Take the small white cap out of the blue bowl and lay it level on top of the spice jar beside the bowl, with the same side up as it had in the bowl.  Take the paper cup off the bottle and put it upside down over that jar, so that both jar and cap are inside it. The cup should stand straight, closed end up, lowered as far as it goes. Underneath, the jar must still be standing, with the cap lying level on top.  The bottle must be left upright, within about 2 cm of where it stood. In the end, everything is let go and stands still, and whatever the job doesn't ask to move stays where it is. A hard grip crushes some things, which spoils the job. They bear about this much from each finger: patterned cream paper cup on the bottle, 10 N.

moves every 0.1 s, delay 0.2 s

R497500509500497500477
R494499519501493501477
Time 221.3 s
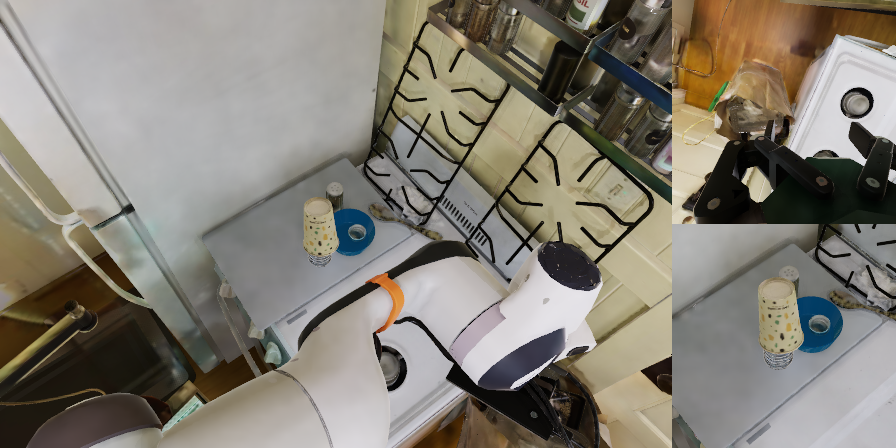C559 R563707298497599485418506557087e462615249

R489499532502489502479
R486499543502485502488
R487498545503485502500
R487497548503484503500
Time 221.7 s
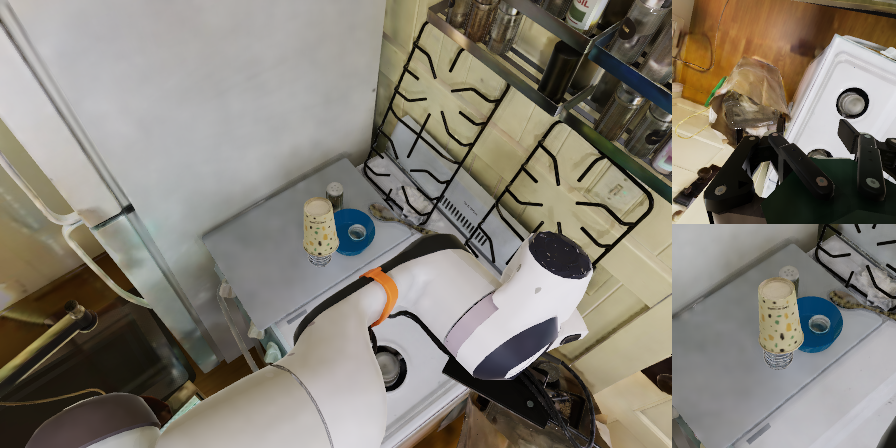C559 R561707304498599486414505550063e463615250

R488497549504483503500
R488497550504483503500
R493498538503487503500
R493498538503487503500
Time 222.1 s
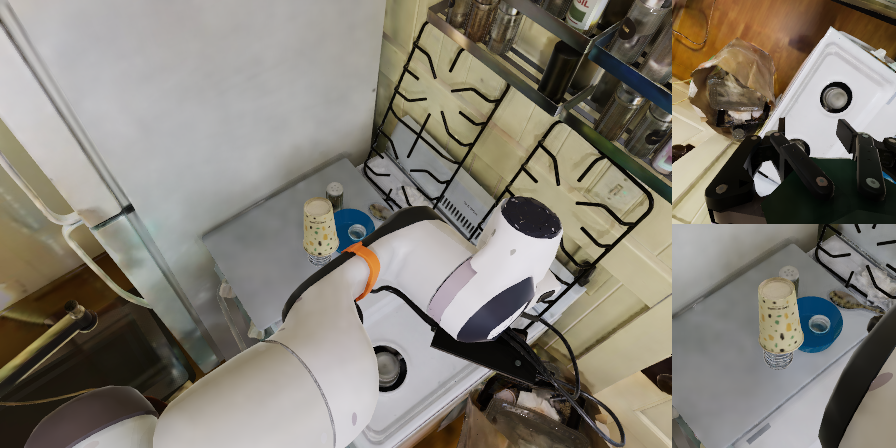C559 R556706316498599487407503537063e464615252

R492498541503486503500
R489497547503484503500
R491497538503488502500
R491497540503487503500
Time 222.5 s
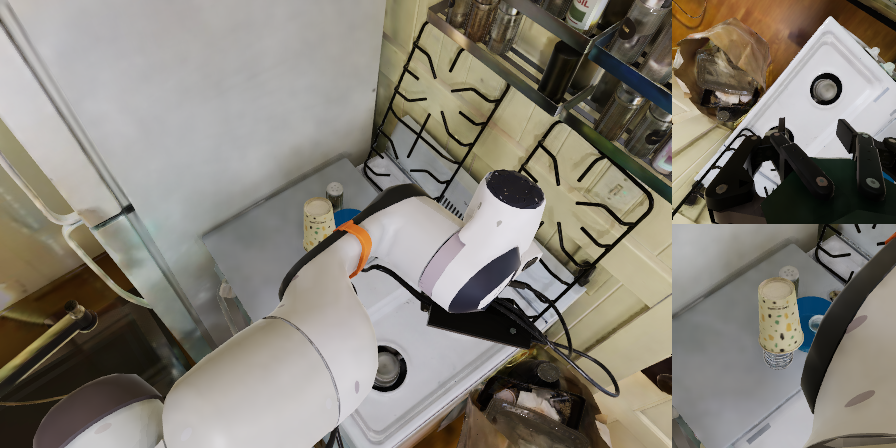C559 R553706328498599489403500522063e466615256

R490497542503486503500
R489497547503484504500
R492498538503488503500
R491498539503487503500
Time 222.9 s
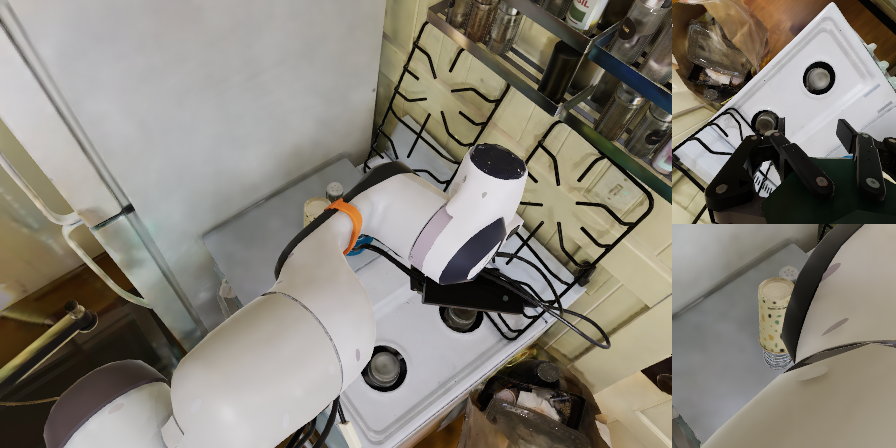C559 R549705339498600490400499509063e468616260

R490498541503486503500
R488497547503484504500
R490497539502488503500
R490497540502487503500
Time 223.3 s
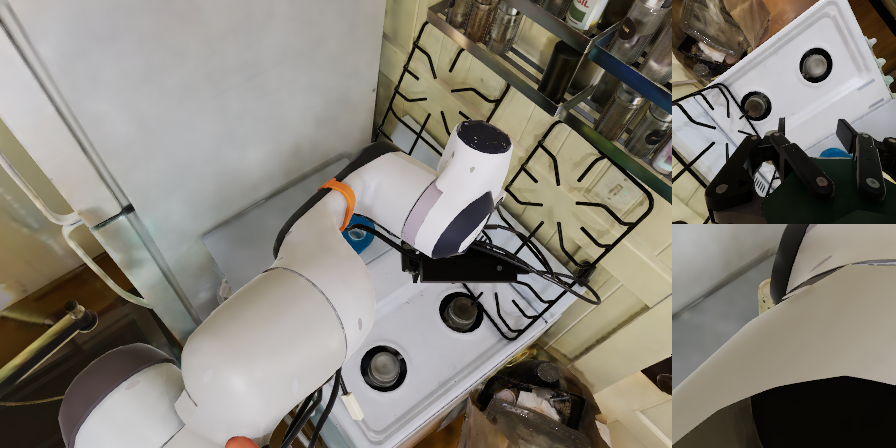C559 R546705348497600492400497498063e470616264

R489497542502486504500
R486497547503484504500
R489497537502488504500
R488497538502487504500
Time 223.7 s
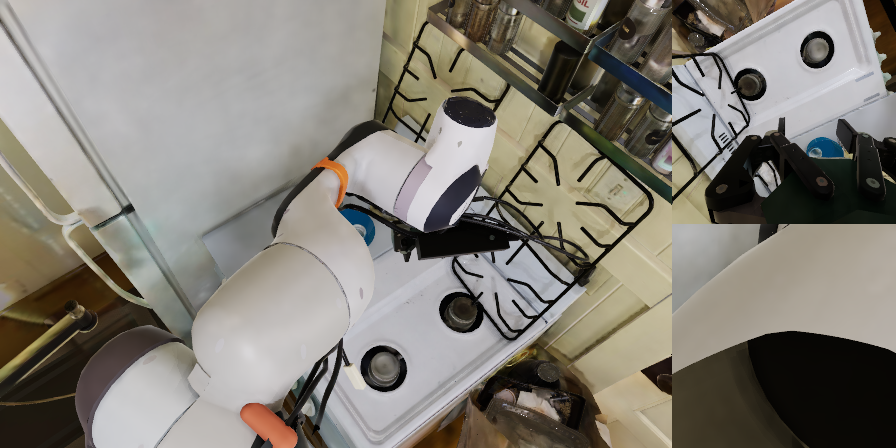C559 R542705361497600494402496482063e473617270

R488497540501486504500
R486496545502484505500
R488496536501487504500
R488497538501487504500
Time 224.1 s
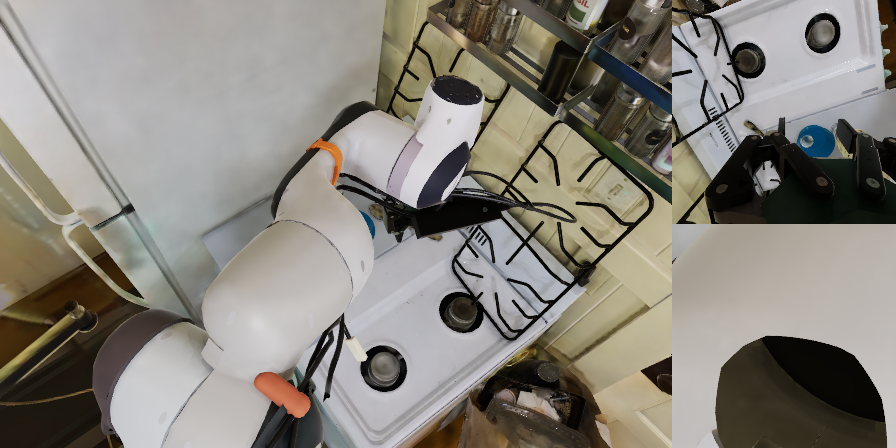C559 R539705372497600495405495469063e475619276

R487497541501486505500
R485496546502484505500
R488497537501487505500
R488497539501487504500
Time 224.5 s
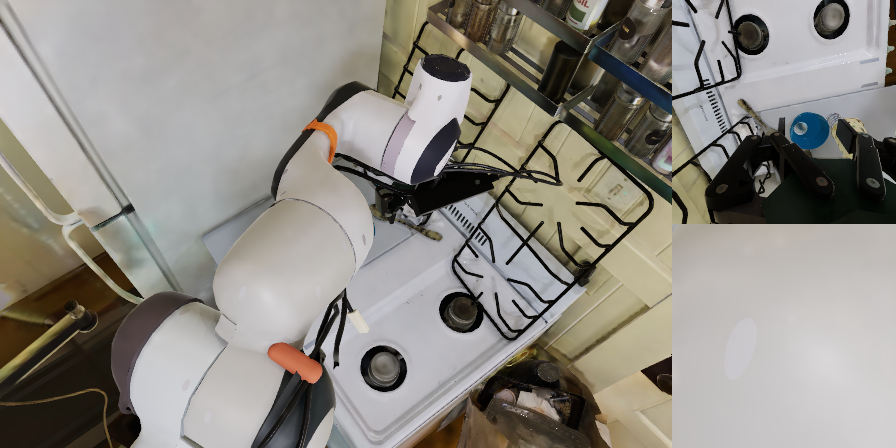C559 R536705381496600496409494458063e477621281

R487497541501486505500
R486496545502484505500
R488496537502487504500
R489497535501488504500
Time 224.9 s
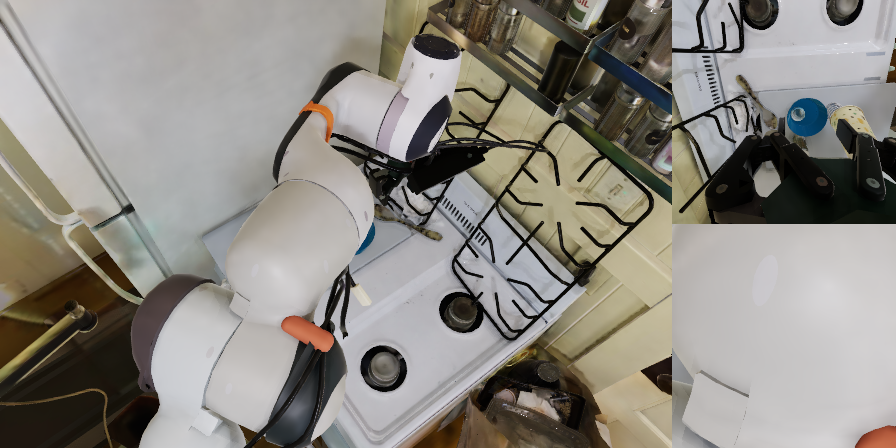C559 R532704393494600497417493445063e480625289

R490497531501489504500
R491496530501490504500
R492497527501491504500
R492497523501492504500
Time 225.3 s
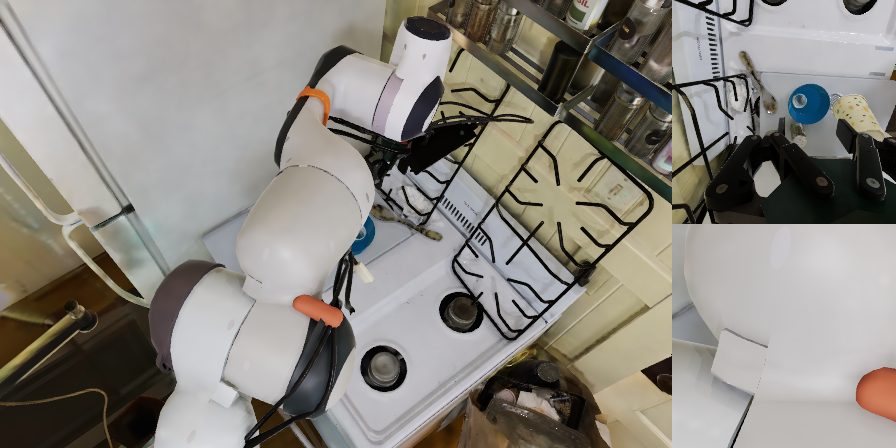C559 R529704401493600497422493437063e482628295

R493497519501493504500
R494497516501494503500
R494497514501495503500
R494497513500495503500
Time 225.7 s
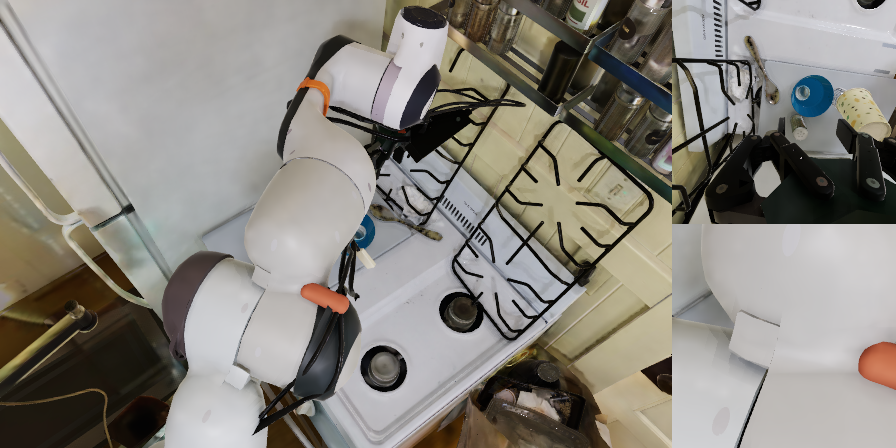C559 R528704408492600498427493432063e484631299

R493497513500495503500
R494497513500495503500
R495497510500496503500
R496498507500497503500
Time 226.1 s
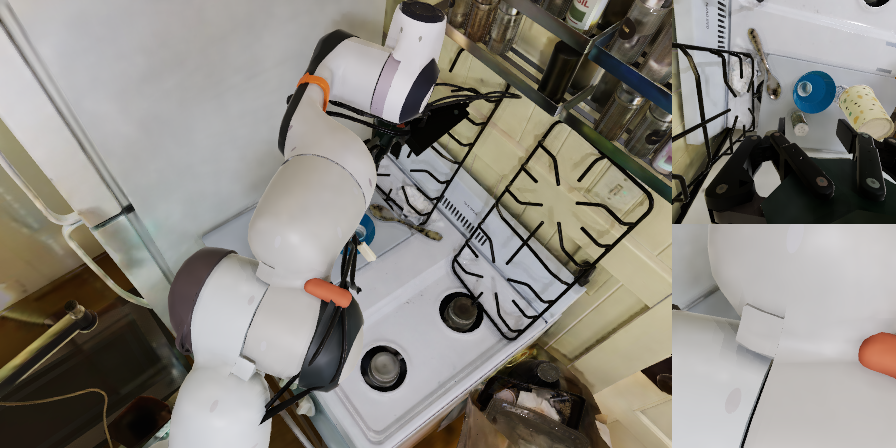C559 R527704410492600498430492429063e484633301

R497498504500498502500
R497498503
R496497502
R496497502
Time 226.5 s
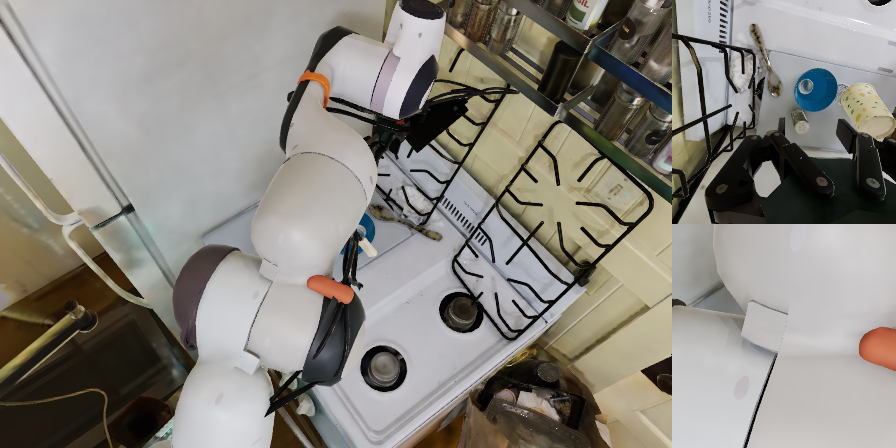C559 R527704412491600497431492428063e485634303

R496497502
R497498502
R497498502
R497498501
R497498501
R497498501
R497498501
R495505501501492503492
R494513500501485503492
R494521499502480504493
R494527497502477504500
R495530497503476504500
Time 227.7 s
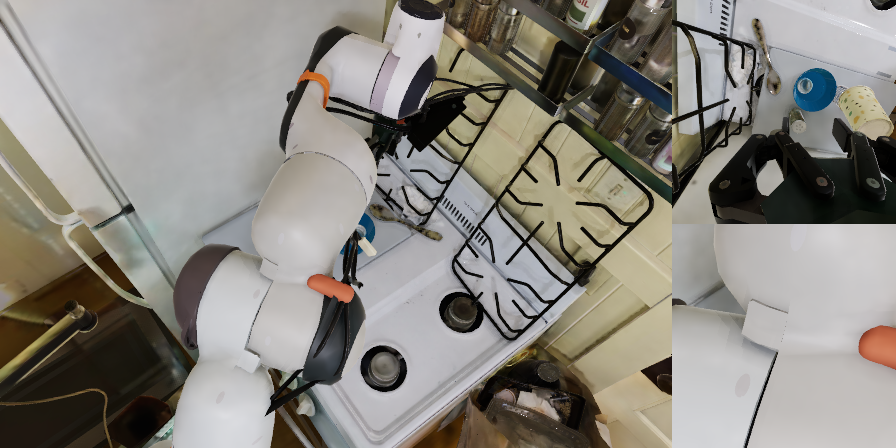C559 R526705412490599497438491422055e485635303

R496531497504475503500
R495530497504474503500
R495530496504474503500
R495529495504474503500
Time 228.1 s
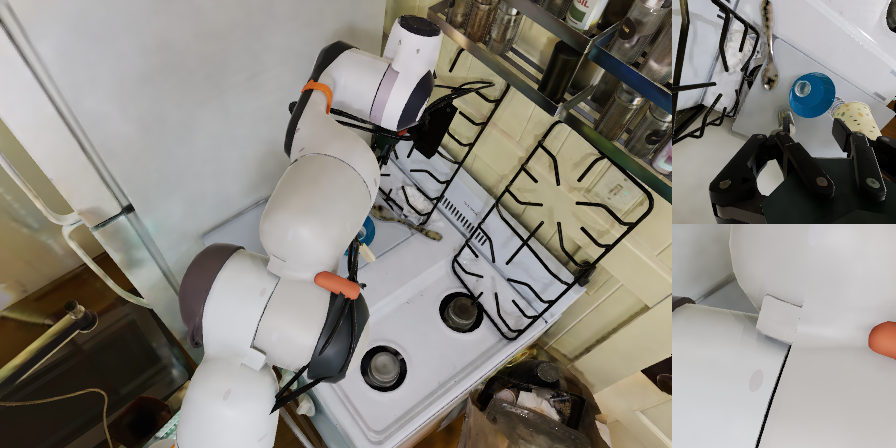C559 R524715411488599495463490408054e486636304

R496529495504474503500
R496529495504474502500
R496529495504474502500
R497529495504474501500
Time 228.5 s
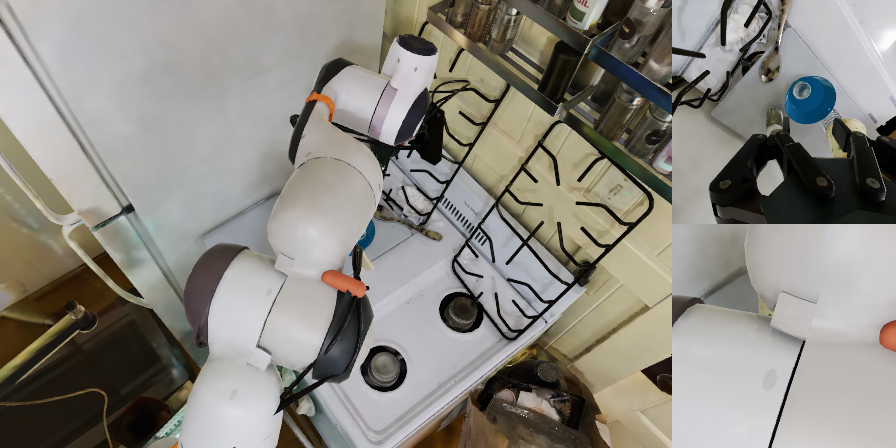C559 R523722410486599494486492401054e487636304

R497529495504474501500
R498530494504474500500
R499530494503474500500
R499530494503473500500
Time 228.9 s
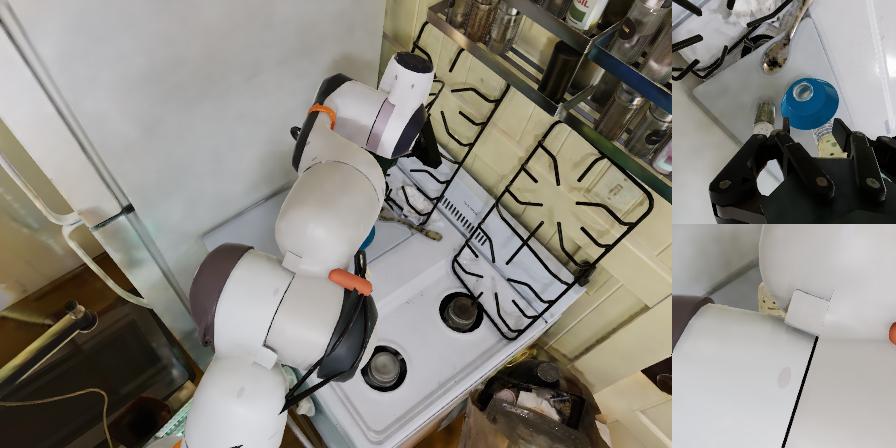C559 R520732409484598493515495401054e489638305

R499530494503473500500
R499530495503474500500
R499530494503476500500
R499530495503483499500
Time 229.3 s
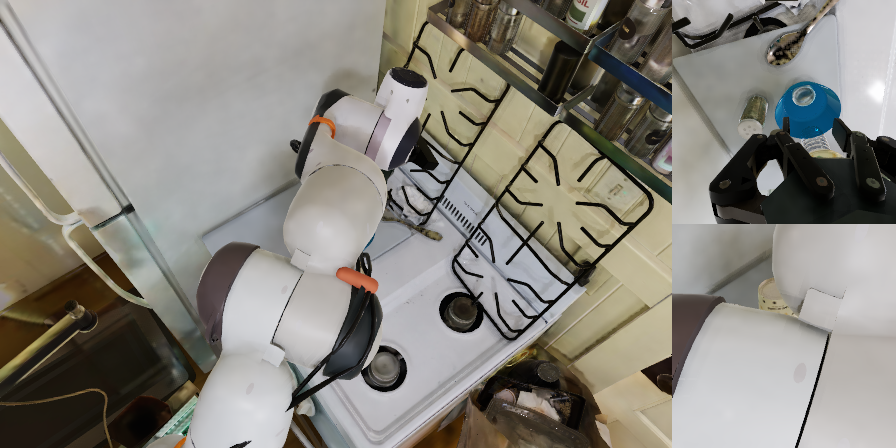C559 R519740408484598490541498409054e491639306

R499528495502490499500
R499524494502495498500
R500520495502497498500
R500516495501498498500
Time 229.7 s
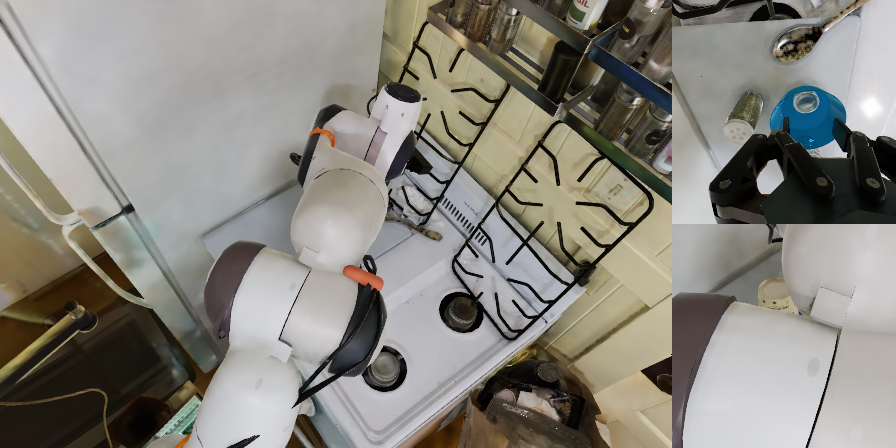C559 R518748408484598490552500414054e492641307

R501513495
R501511496
R501511496
R501511496502498498500
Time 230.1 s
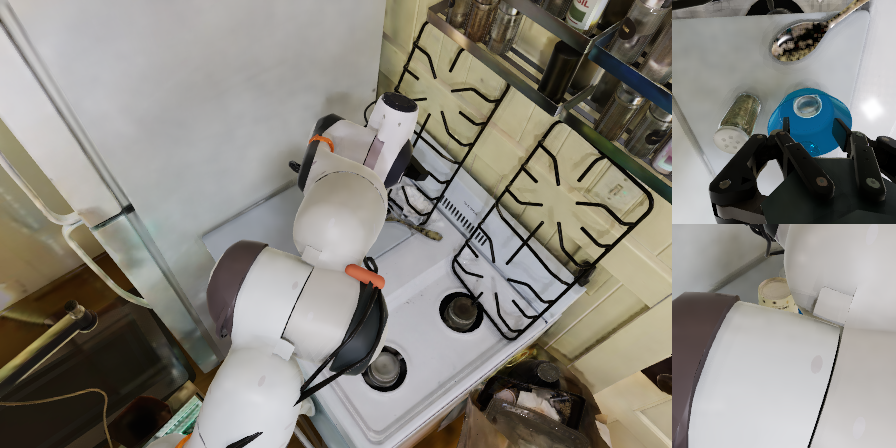C559 R517753407484598490552500415054e492642308

R501511496502498498500
R501508496
R502505496
R502503497
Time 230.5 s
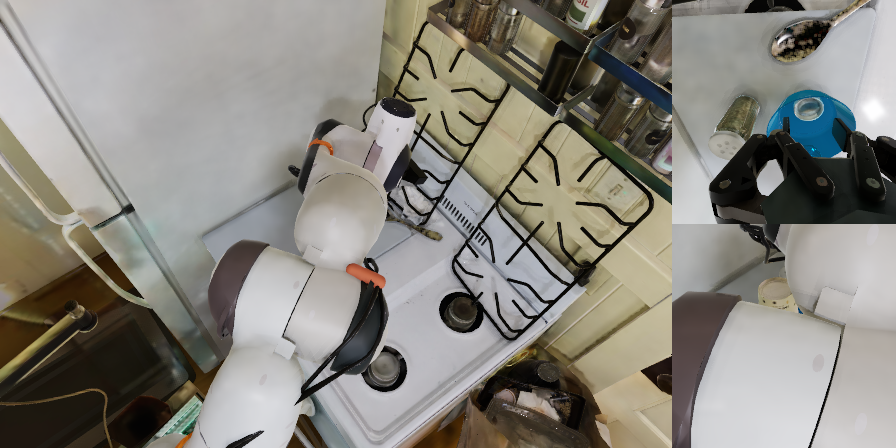C559 R517755407484598490553500415054e492642308

R503502497
R502501497
R501501497
R501500497
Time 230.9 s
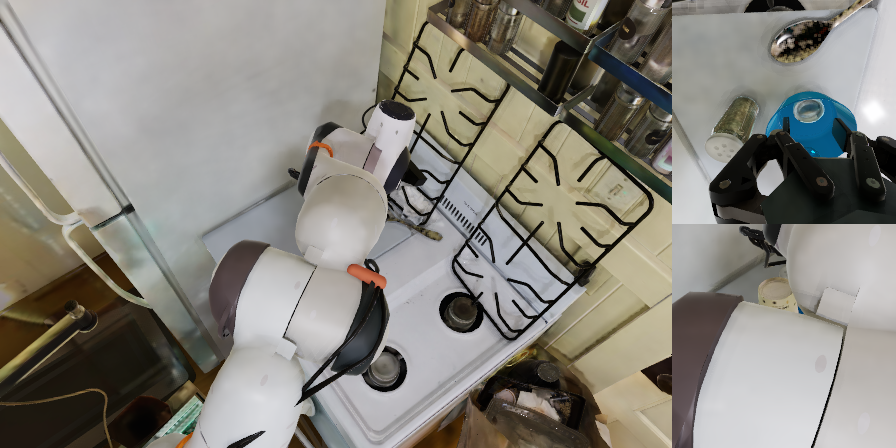C559 R517756407484598491553500415054e493642308

R501500497
R501500497
R501500497
R501500497
R501500497
R501499497
R501498497
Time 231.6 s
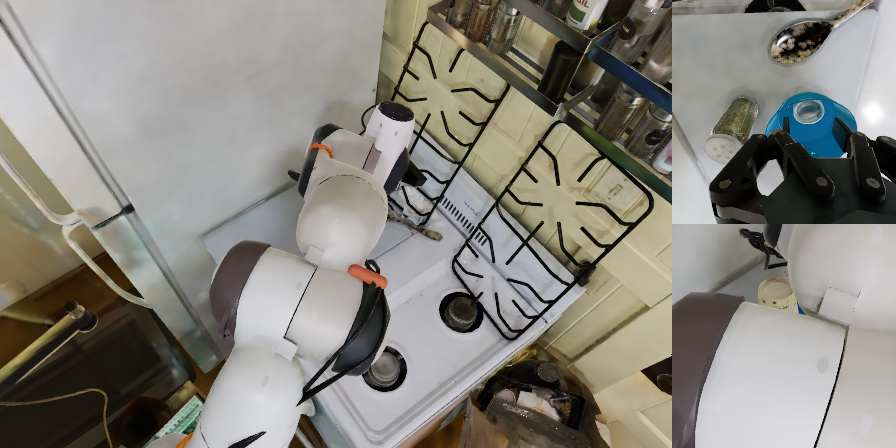C559 R517757407485598491554501416054e493642308

R500497498
R500497498
R500497498
R499503498
R499510497
R498515497
R498518497
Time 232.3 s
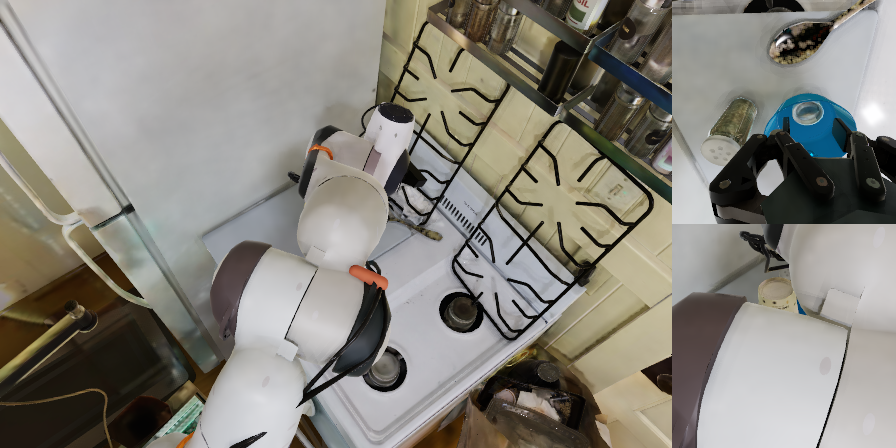C559 R517758406485599491554501416054e493642308

R499516499
R500515501
R500515502
R500514502
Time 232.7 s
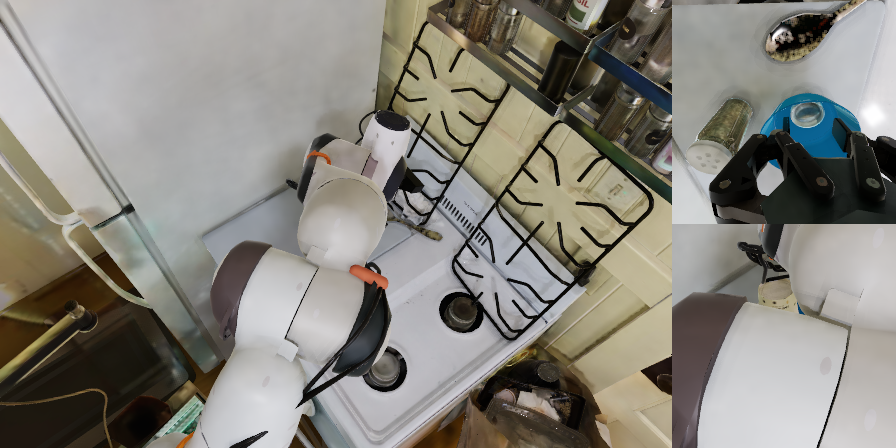C559 R516761405486599491554500416054e493642308

R500514502
R500514502
R501513503
R501510503
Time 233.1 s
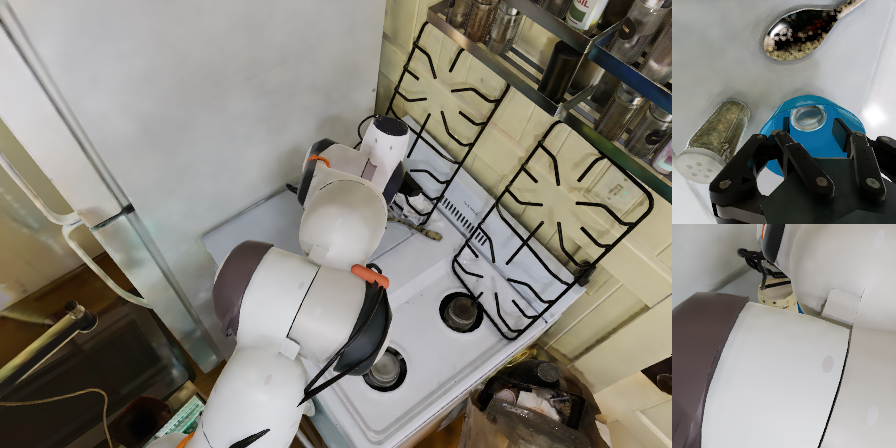C559 R516764404486599491554501416054e494643308

R501508504
R502506504
R502505504
R502505504
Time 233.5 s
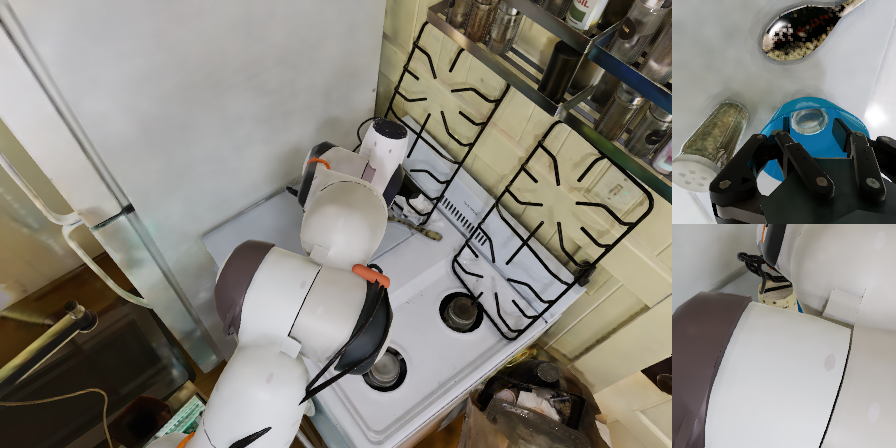C559 R516766404486599491554501416054e494644309

R502505504
R502505503
R502504503
R502503504
R502502504
R502501504
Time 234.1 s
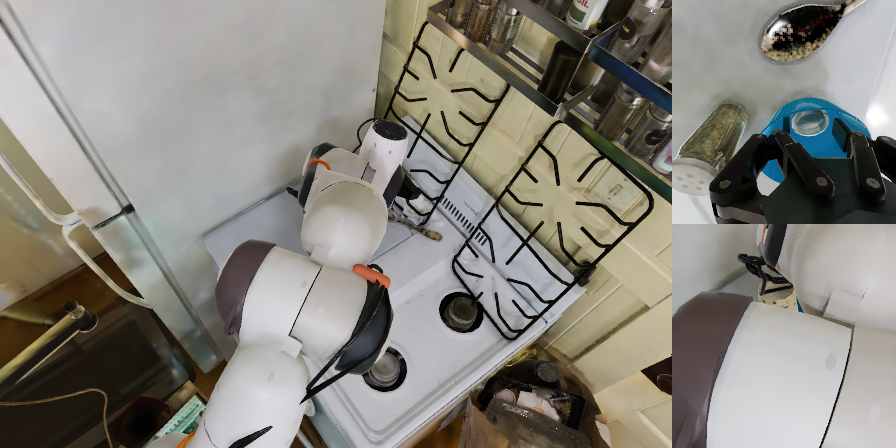C559 R515766404485599491555501416054e494644309

R502501504
R502501504
R502501503
R501501502
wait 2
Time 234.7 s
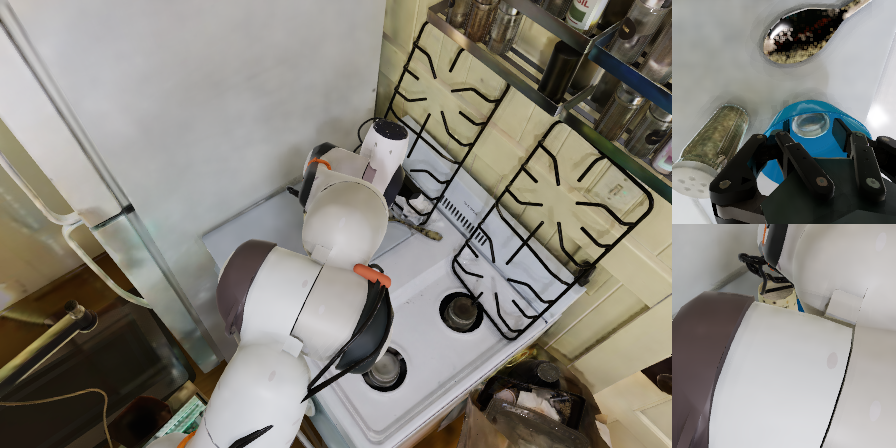C559 R516767405485599492554501416054e494644309

hold
R500501500499501500478
R500501500499501500478
R500501500499501500481
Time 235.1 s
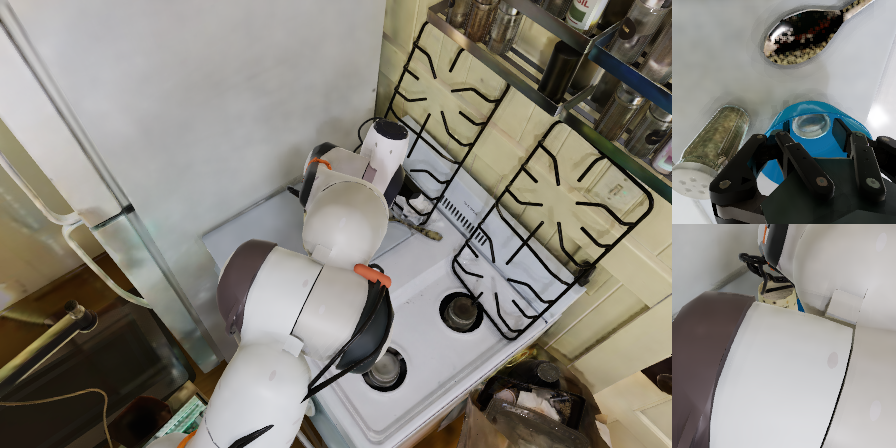C559 R516767405485599492554501416052e494645309

R500500500499501500489
R500500499499501500489
R500500499499500500489
hold
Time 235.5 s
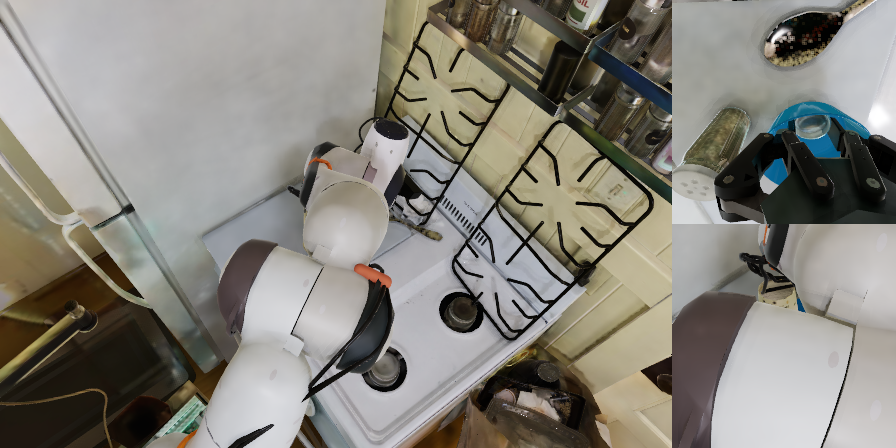C559 R516767405485599492554501416043e494645310

hold
hold
hold
R499500498
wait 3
R500491499
R501481500
R502466501
R502453501
R500436499
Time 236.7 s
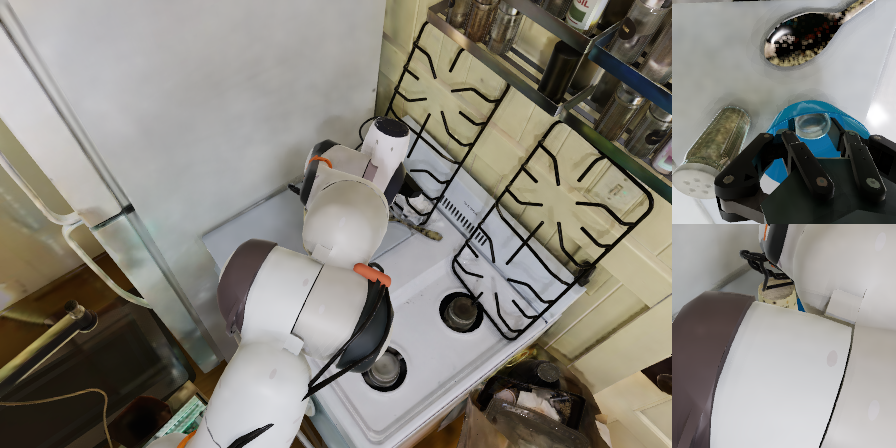C559 R516765406485598491554500416043e494645309

R497425497
R487426506
R478432514
R469455525
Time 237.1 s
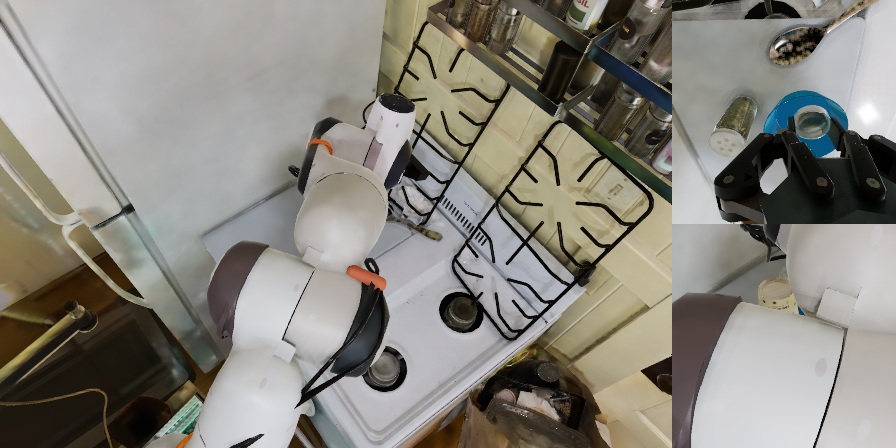C559 R518750407487599490554498416043e492641307

R466476530
R468492531501501503490
R473502529500501503490
R480506526500501503490
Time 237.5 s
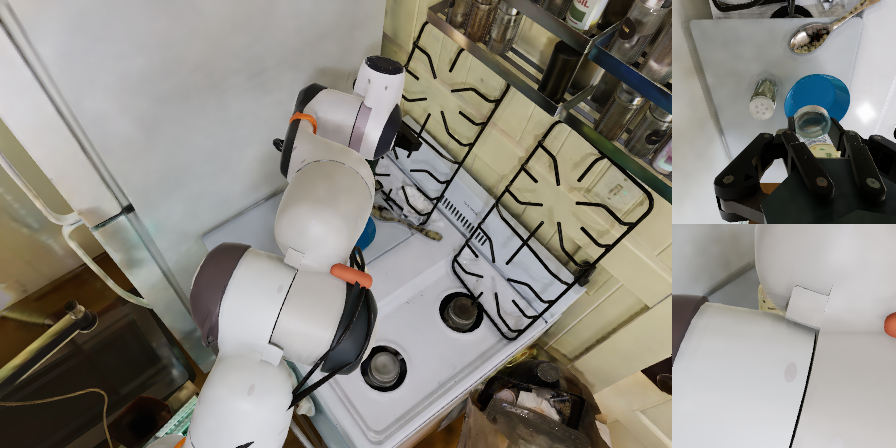C559 R510735414488599490554498416043e488640307

R486506523
R490504519
R492502516
R493502513
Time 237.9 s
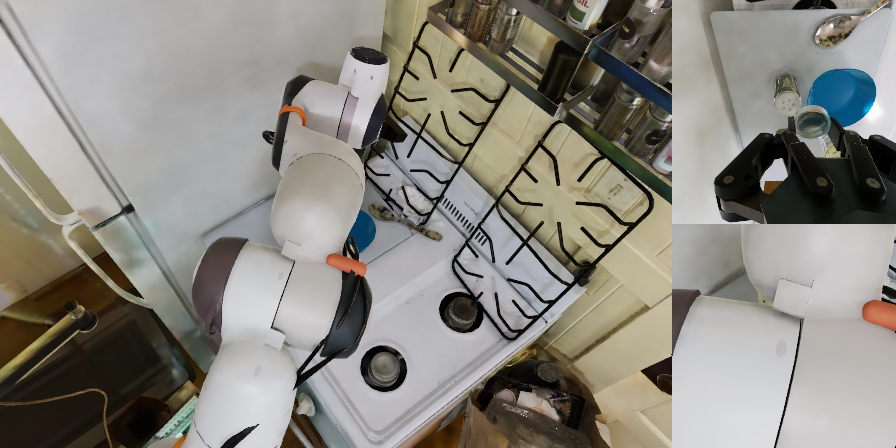C559 R505737420487599490554499416043e488644312

R494502511
R494503509
R494504509
R495504508
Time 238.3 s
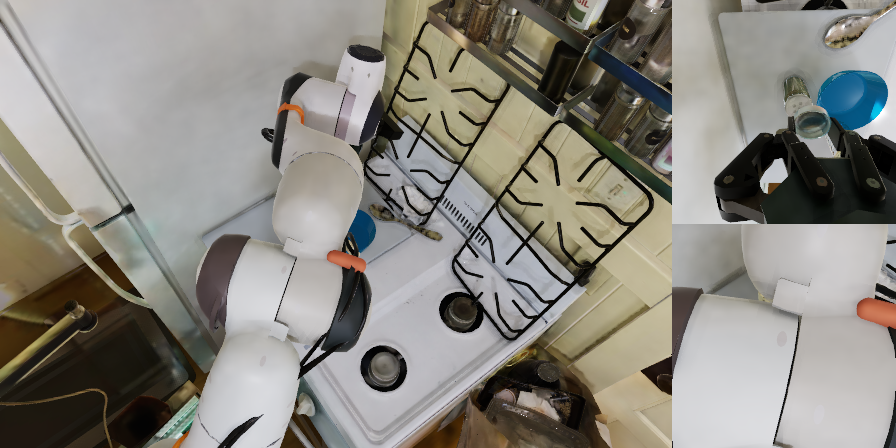C559 R504738422486599490554499416043e488646314

R496502506
R497500505
R498498503
R498497503
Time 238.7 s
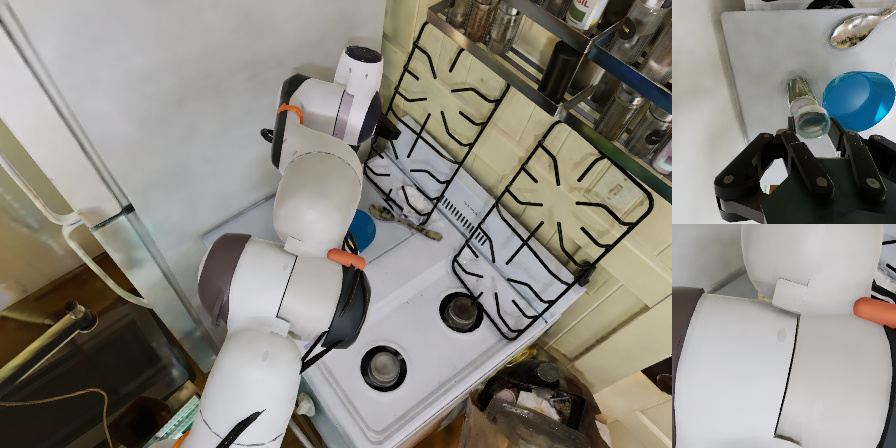C559 R503740424486599490554499416043e488648315

R498497502
R497497502
R497497502
R497497502
R497497502
R497497502
R497497502
R498498502
R499498501
hold
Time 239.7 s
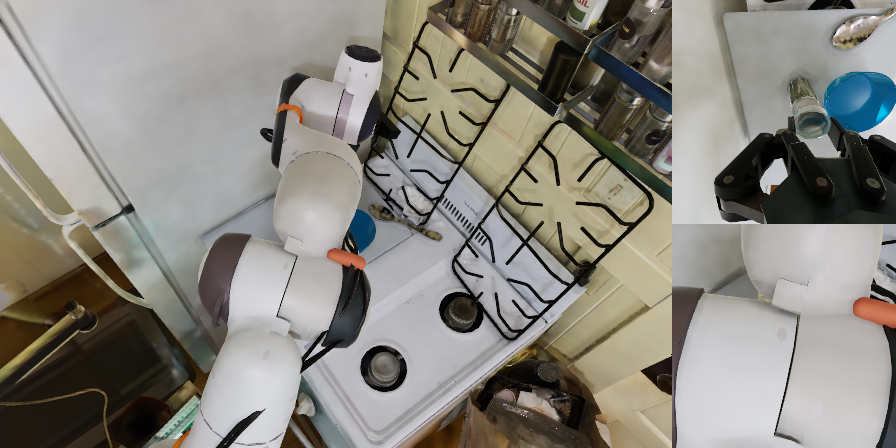C559 R502740425486599490554499416043e488648316

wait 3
R500505499
R500508500
R500510500
R500512500
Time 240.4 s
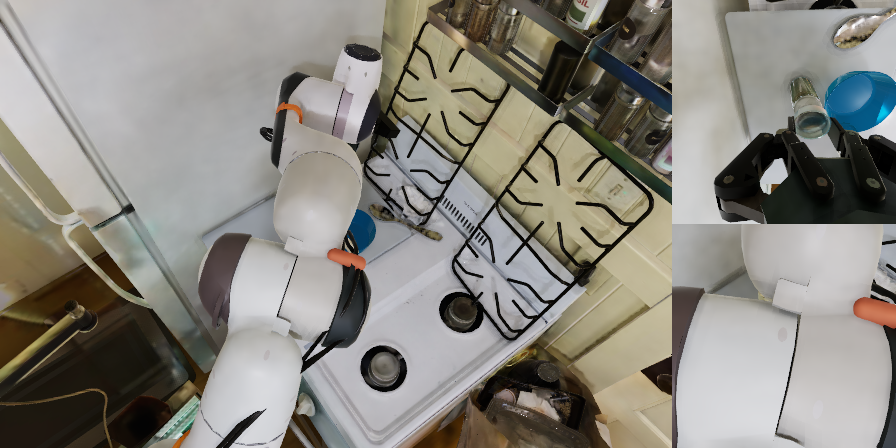C559 R502740425486599490554499416043e488648316

R500512501
R501509502
R501509502
R501509503
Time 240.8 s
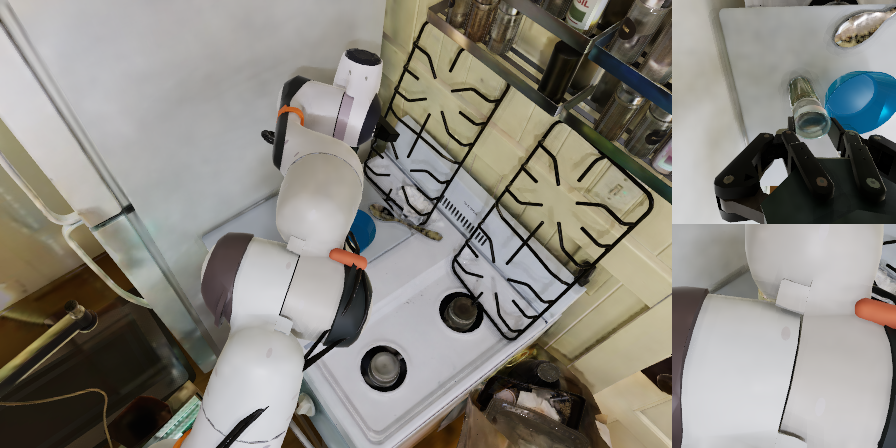C559 R502743424485598489554498416043e488649316

R501507503
R500505503
R500504502
R500502502
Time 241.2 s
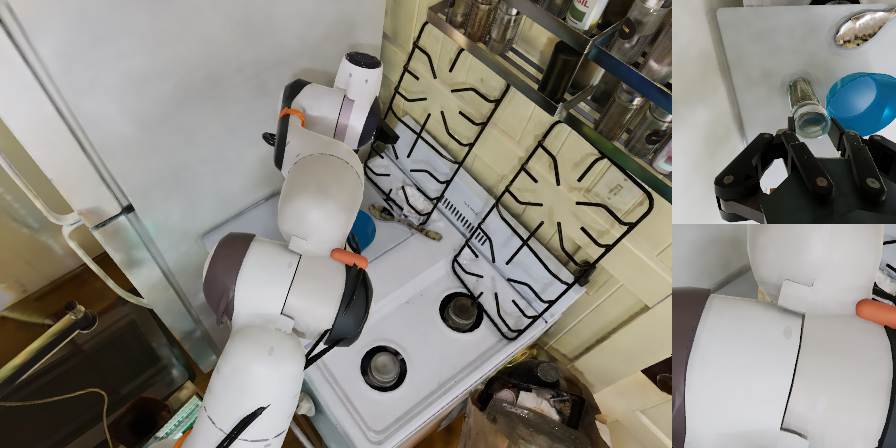C559 R502744424485598489554498416043e488650317

R500502502
R501502502
R501502502
R501502502
R501502502
R500502502
R500502501
R500502499
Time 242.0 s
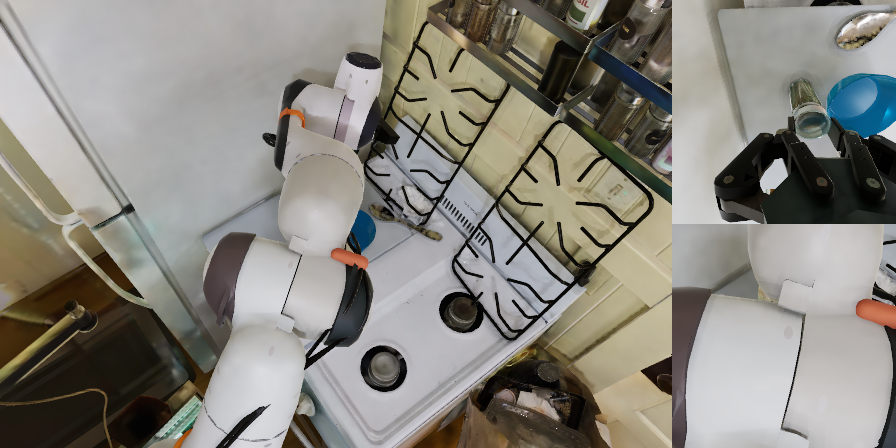C559 R502744425485598490554499416043e489650317

R500502499
R499501499
R499501499501500500540
R499501499501500500540
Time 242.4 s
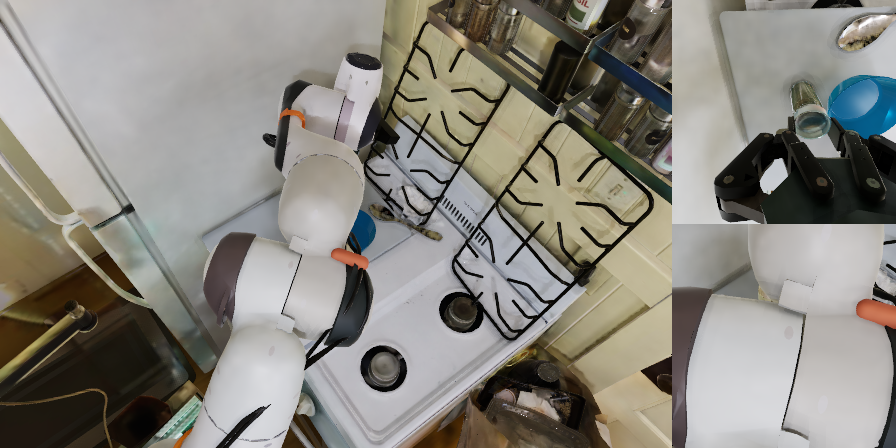C559 R502745425485598490554499416043e489650317

R500501498501500500540
R500501498500500500534
R499501498500500500526
R499501498500500500517
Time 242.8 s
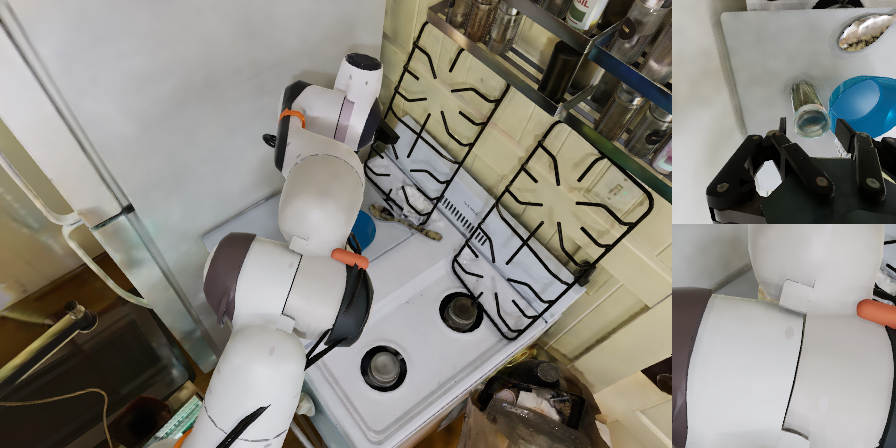C559 R502745425485598491554500416065e489650317

R499501498500500500509
R499501498
R499501498
R499500498
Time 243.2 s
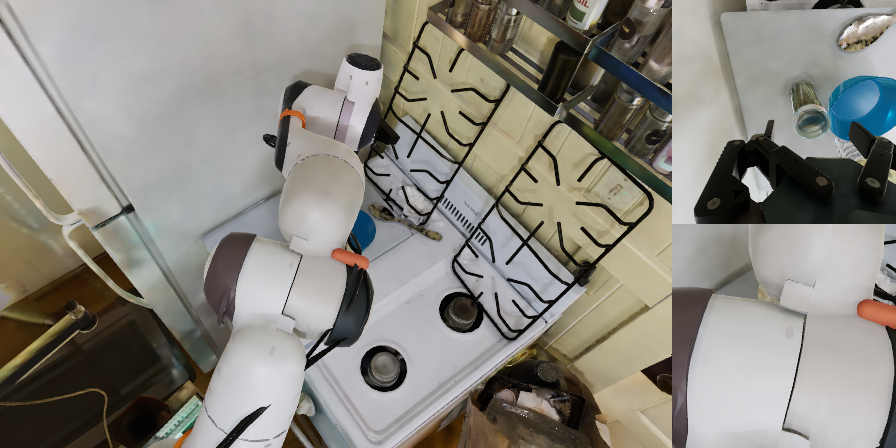C559 R502745425485598490554500416087e489650317

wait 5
R500499498
R500489498
R500480498
R499462496499503498500
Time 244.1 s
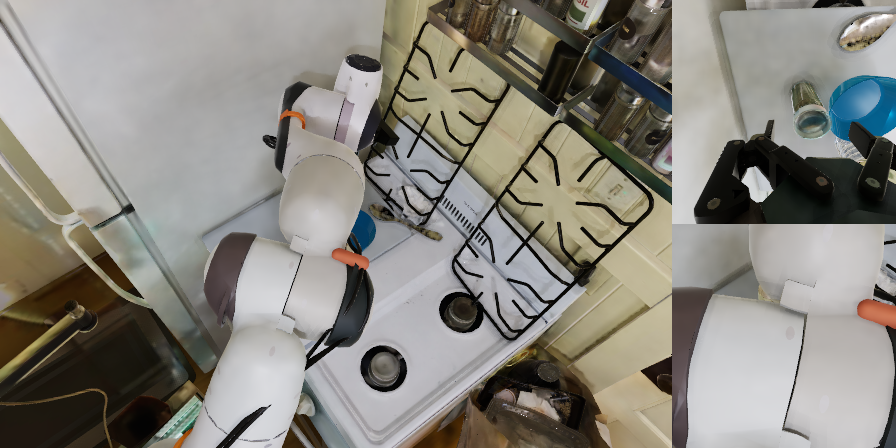C559 R502745425485598491554500416087e489649316

R498448492497505496500
R497434487495509493500
R496426484493512491500
R492428474492514489500
